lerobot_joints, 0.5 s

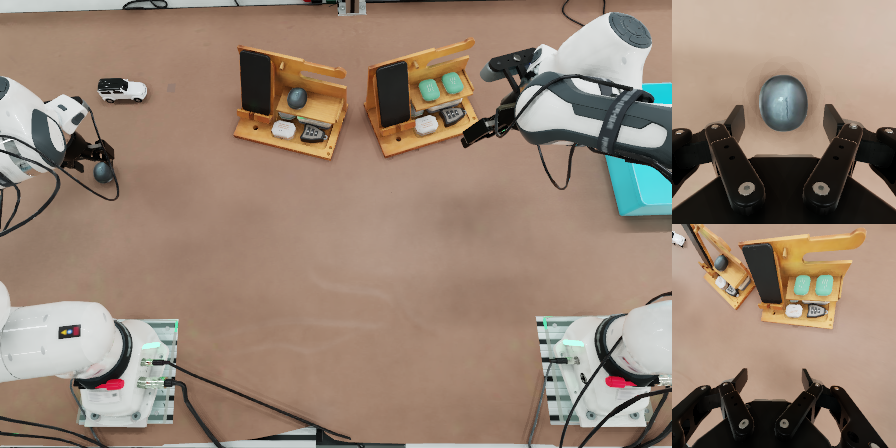R joints 3 -13 25 -145 31 142 -19, 416 -258 217, 8 32 -95, 41 -87 -26, 88. L joints 8 13 8 -146 -7 162 12, 454 660 51, 7 1 -100, 17 -98 0, 72. Camera -48 26 1045, 32 2 -95, -1 -100 -3
{"right_j1.pos": 2.6, "right_j2.pos": -12.7, "right_j3.pos": 25.3, "right_j4.pos": -144.8, "right_j5.pos": 30.8, "right_j6.pos": 142.0, "right_j7.pos": -19.5, "right_grip.pos": 100, "left_j1.pos": 8.3, "left_j2.pos": 12.7, "left_j3.pos": 8.3, "left_j4.pos": -145.7, "left_j5.pos": -7.5, "left_j6.pos": 161.9, "left_j7.pos": 12.1, "left_grip.pos": 81}

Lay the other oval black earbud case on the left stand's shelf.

{"right_j1.pos": 2.6, "right_j2.pos": -12.7, "right_j3.pos": 25.3, "right_j4.pos": -144.8, "right_j5.pos": 30.8, "right_j6.pos": 142.0, "right_j7.pos": -19.5, "right_grip.pos": 100, "left_j1.pos": 8.2, "left_j2.pos": 12.1, "left_j3.pos": 8.4, "left_j4.pos": -146.3, "left_j5.pos": -7.4, "left_j6.pos": 162.0, "left_j7.pos": 12.0, "left_grip.pos": 82}
